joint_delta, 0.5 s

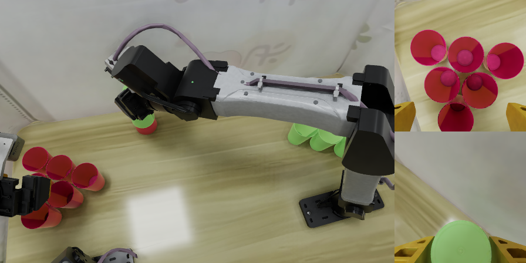R joints 56 113 97 -29 15 15, 336 117 181, 58 42 -69, 58 -82 -1, 44. L joints 30 59 59 -74 20 50, 194 358 183, 40 -17 -90, -39 -92 0, 77. Camera -5 61 713, 37 -10 -92, -25 -97 0

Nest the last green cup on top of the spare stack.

R501504500500503499493 L500500500500500500501
